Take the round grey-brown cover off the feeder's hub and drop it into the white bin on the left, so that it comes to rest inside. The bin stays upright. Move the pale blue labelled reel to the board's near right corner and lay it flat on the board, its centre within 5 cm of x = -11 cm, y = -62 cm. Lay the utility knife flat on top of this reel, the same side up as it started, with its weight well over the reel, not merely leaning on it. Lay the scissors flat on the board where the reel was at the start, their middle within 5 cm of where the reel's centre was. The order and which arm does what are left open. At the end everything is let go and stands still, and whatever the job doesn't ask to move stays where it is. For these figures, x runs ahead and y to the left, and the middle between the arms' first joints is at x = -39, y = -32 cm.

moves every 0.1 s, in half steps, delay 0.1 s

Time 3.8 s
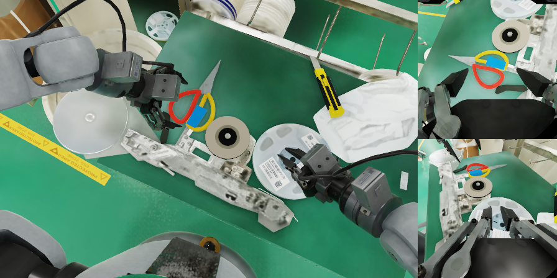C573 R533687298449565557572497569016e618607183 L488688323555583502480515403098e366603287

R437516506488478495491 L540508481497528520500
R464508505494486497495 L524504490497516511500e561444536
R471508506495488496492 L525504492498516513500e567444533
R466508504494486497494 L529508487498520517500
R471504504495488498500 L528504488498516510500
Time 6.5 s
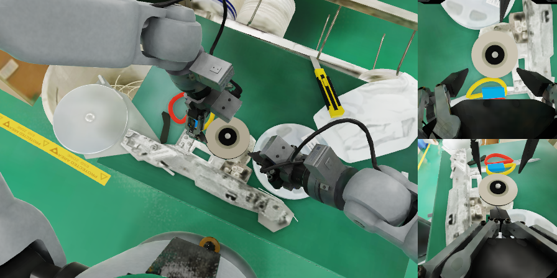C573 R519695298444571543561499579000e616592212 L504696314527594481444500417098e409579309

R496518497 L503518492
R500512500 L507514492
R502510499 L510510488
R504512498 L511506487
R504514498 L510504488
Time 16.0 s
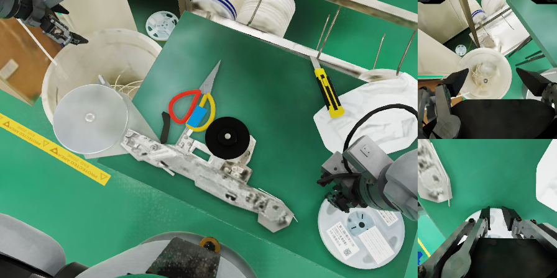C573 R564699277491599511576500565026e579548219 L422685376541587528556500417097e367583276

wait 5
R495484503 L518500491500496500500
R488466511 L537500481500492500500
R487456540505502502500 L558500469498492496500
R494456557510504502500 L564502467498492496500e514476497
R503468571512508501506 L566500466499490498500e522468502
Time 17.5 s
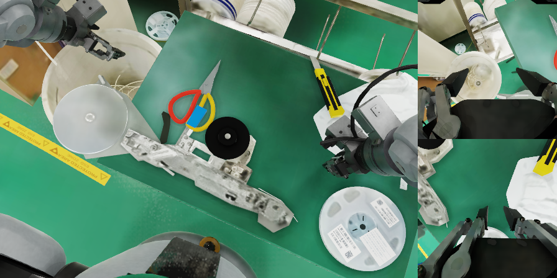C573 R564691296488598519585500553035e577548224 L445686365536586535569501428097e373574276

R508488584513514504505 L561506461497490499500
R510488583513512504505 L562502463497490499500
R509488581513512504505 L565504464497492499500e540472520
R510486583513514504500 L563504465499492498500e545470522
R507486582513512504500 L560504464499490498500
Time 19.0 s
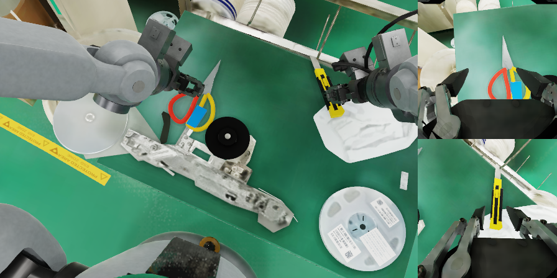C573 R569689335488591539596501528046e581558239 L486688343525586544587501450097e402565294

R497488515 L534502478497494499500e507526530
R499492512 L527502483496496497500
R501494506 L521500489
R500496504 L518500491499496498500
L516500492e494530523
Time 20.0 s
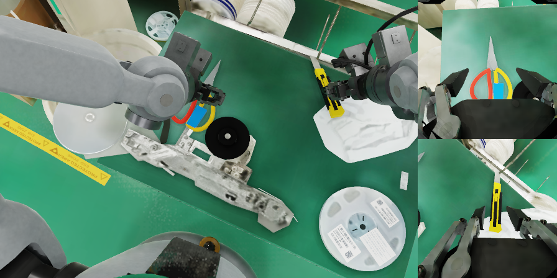C573 R569688336488591540596500528046e581558239 L495688338522587544589500455097e405572302

L504500500
L504496503
L504496503
L502498504
hold
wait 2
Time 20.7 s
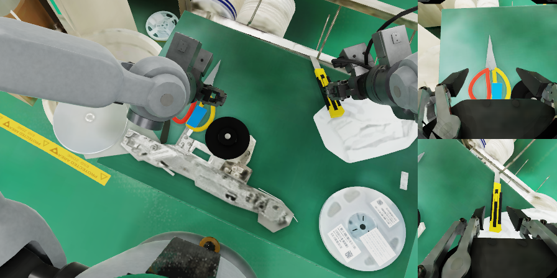C573 R569688336488591540596500528046e580559242 L495689339523587544589499455097e404576305

hold
R502516504493504499500 L503520505
R503532510487508498500 L506542511
R502538508489506497496 L504554512e512546536
R503534505492504497500 L505554513e506552537
R503532501 L502538504
R502530499 L497520495
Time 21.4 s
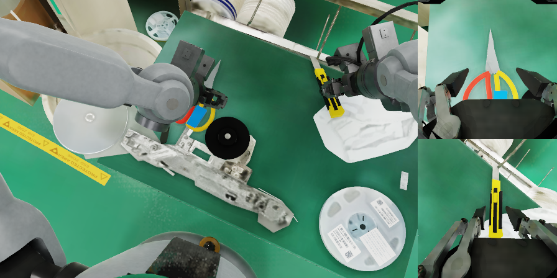C573 R570696338492594534597500524043e579562247 L496700341523587544589499455097e405583310

R501520497e515516503 L493510486
R501508497e514510497 L487510475e484522504
L488506477e479524504
L496504479
R503504496 L499500489
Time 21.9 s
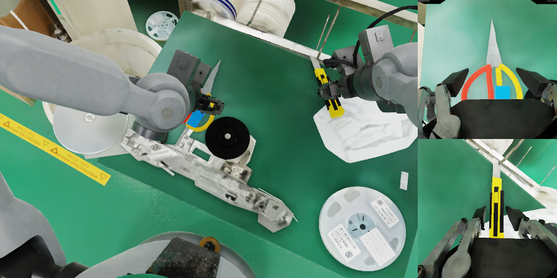C573 R569697338492594534597500524043e580563248 L494701337523587544589500455097e403586311

R503504496 L499500494
R501502497500500500460 L501500497500500500472
R501500497500500500460 L501500497500500500472
R499500498500500500469 L501500497500500500474
R499500498500500500474 L501500497500500500474
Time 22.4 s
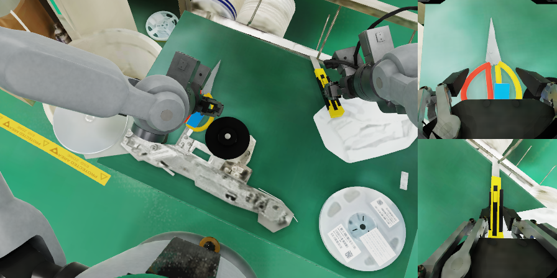C573 R570698338492594534597500523026e580563248 L494701337523587544589499455096e403586311

R499500498500500500474 L501500497500500500474
R499500498500500500474
R501496497493500499490 L502492499
R502490495487500496490 L501486502
R503486494484500495490 L508488516e492512502
R503482492482500496490 L513496529e497520508
R509478482489500497490 L518498543
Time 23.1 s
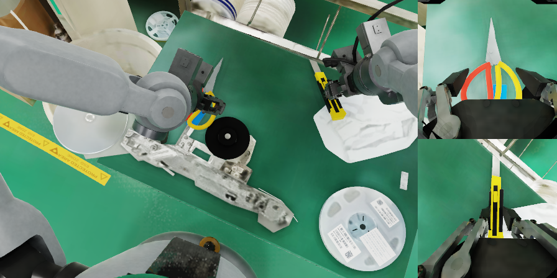C573 R570695334494598521597501524026e577561249 L496699340523587544589500454096e403587312

R511476474 L519496544
R509486477 L512496528
R504484482507500501490e495476473 L509492522
R505478484515500503490e499472460 L513488520e496516505
R506478481513500502490 L511488521e494518505
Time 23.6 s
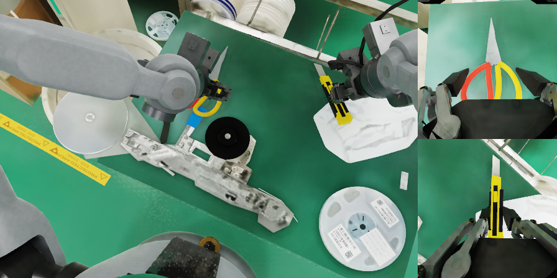C573 R571691330493596526597500524026e576558244 L500697346523587544589500454096e404588312

R506478481511500503490 L504474516
R504474487515500503490 L501454511
R504482491510502502490 L502466508
R499496494 L500490504e493506499
Le495510503
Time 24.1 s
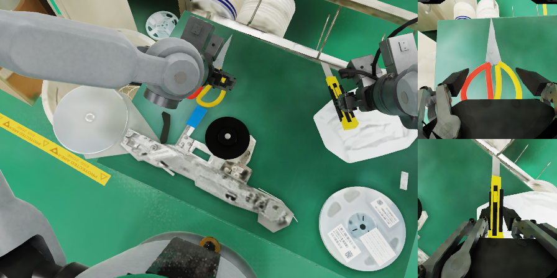C573 R572687327492594533597500524026e579554236 L500692348523587544589500454096e403588312

R502496504
R502496504
R502498504
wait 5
R502500478500494500490 L511498487500508500490
R505500457501486502490 L521498475500516500490
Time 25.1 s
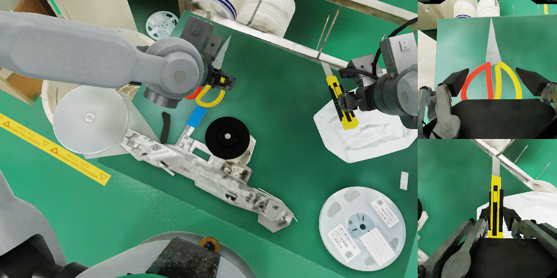C573 R572687326491594534597500525026e580554233 L500692348523587543589500454096e402589312

R506502438501484502490 L539498462502526499490
R507504431501484502490 L547498451502532499490
R503504428501482502490 L548500445500536500490e508508507
R506504429501482502490 L546500446500536500490e509508509
R504502430502482504490 L546500446500534500490
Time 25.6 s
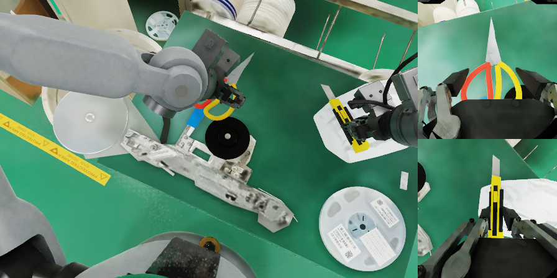C573 R575687308484593534590500543026e584552220 L512691336535587535571499429096e405589313

R504502430502482504490 L546500446502534499490
R504502430499484503490 L546500446502534499490
R504502430499484503490 L546500445500534500490
R505502432501482502490e522510434 L546498446500534500490
R506504429501482502490e523512432 L546500449500534500490e537480501
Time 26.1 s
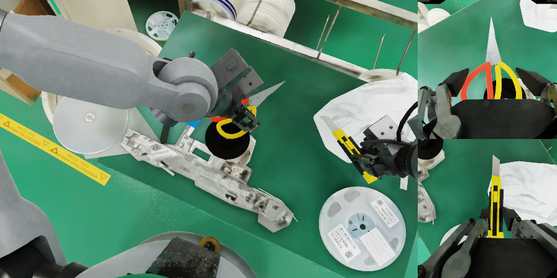C573 R577687293479593531582500557026e587552207 L522691323543587524549499413096e410588315

R503502433502482504490 L547500451502534499490e541474501
R503502433502482504490 L542498455503532501490
R505502432502484504490 L541500454501532502490
R505502432501484502490 L547498455502532499490
R505502432501482502490 L546500454502532499490e551470494
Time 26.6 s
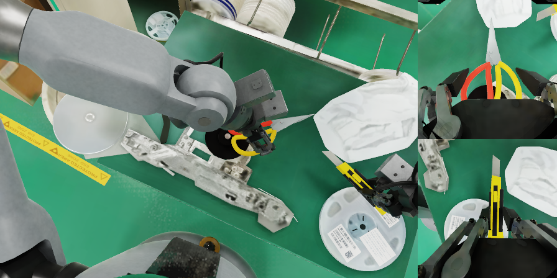C573 R578688276472592529571500570026e589553193 L534691310549587510521499402096e419585315

R505502432501482502490e498508445 L545498452500534500490e559460487
R505506432501484502490e499510446 L543498457503534501490
R502506436502484504490 L544500459502532499490
R502514452501488502490 L542502455502530499490
R503522471501494502490 L537504463502528499490e553480488
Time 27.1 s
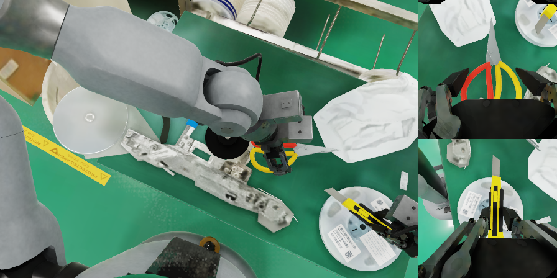C573 R580690259467591525559499580026e589555183 L546691296550587494489499401096e432580314

R497516486 L522502477500518500490e539474484
R496520493 L511510494503508501490
R498530496 L510518493502508499490
R495522496 L506526490500506500490
R497508495 L503526496
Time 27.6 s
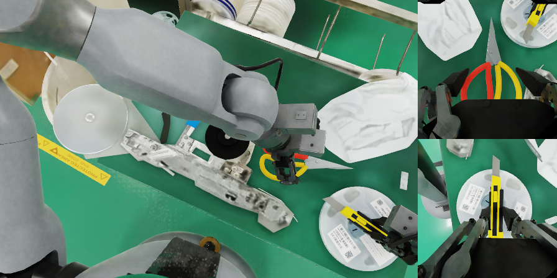C573 R580694258466591525559500581026e591556183 L549694293549587490482499402096e438579314

L502522499
L503514501
R499502498500500500524 L501512502
R499502498500500500524 L501514502
R497502499500500500521 L500518500
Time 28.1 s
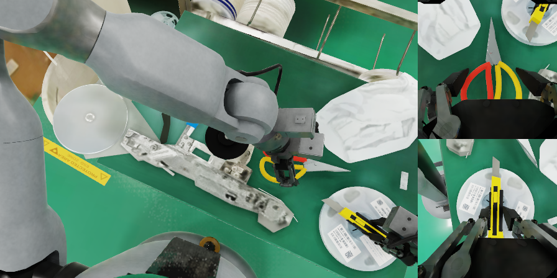C573 R580695258466591525559500581045e591557183 L549698293549587490482499402096e441582315

R497502499500498500507 L500518500
L500514500
L500508500
hold
L501502502502502499514
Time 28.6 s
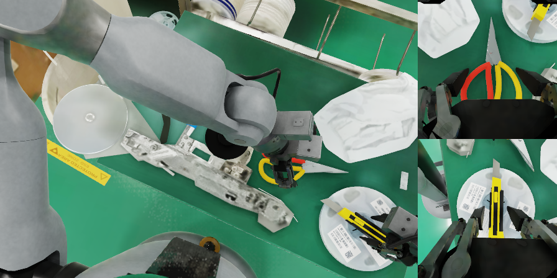C573 R580695258466591525559500581049e592557183 L549700293549587490482499402096e441583316

hold
hold
hold
hold
hold
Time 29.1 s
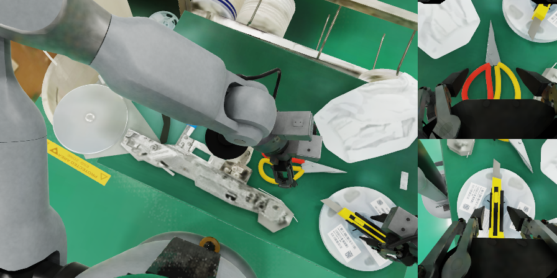C573 R580695258466591525558500581049e590556182 L550700293549587490481500402097e441582315

hold
R503478501 L505490497
R504454500 L510480497
R513436500501502497519 L510468497
R517434498501502497519 L504464498
R517444498502502499513 L502468499
R517448498502502499515 L498452501
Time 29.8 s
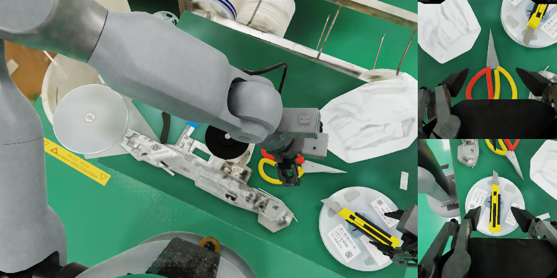C573 R581680257465590525558500581069e582551178 L551693293549587491480501402097e440578313

R517448498499500498513 L494434501
R514468502501500497509e487498480 L496446500
R507488505e499504485 L495472496
L494486492e503474480
L497482495e504470478
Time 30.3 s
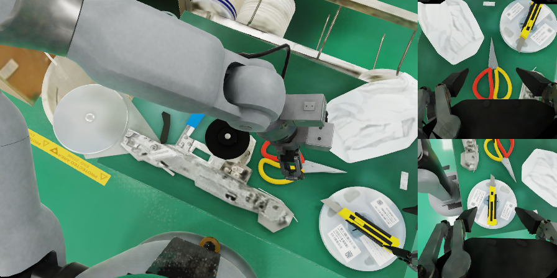C573 R583675257466591525558500581079e579550174 L550683294550586491480500402097e436574310

L496486497
L497490495
L497494495
L497498495
L497498495
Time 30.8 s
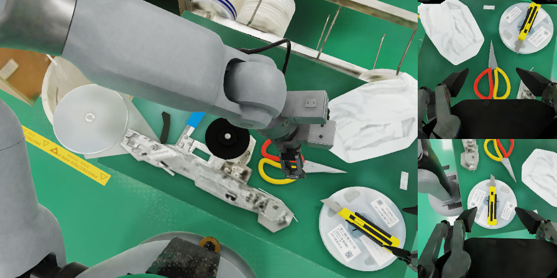C573 R583675257466591525558500581079e579550174 L550682294549587491480501402097e436570308

L499498494e503494494
L500498496e503492494
hold
hold
hold
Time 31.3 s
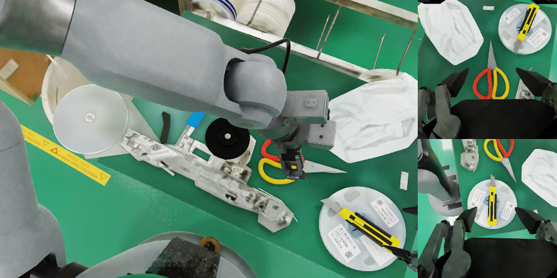C573 R583675257466591525558500581079e579550174 L550681294549587490481500402097e436570307

hold
hold
hold
hold
hold
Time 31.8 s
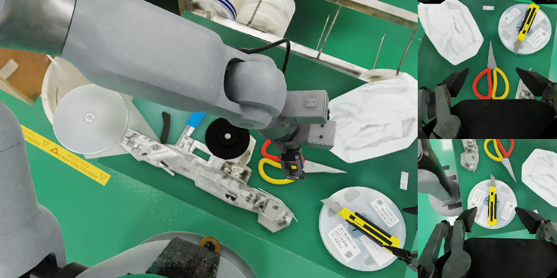C573 R583675257466591525558500581079e579550174 L550681294549587490481500402097e437569307

hold
hold
hold
hold
hold
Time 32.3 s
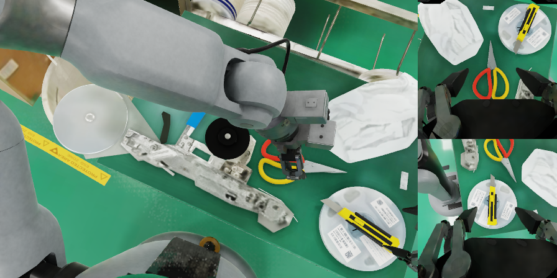C573 R583675257466591525558500581079e579550174 L550681294549587490481500402097e437569307

done
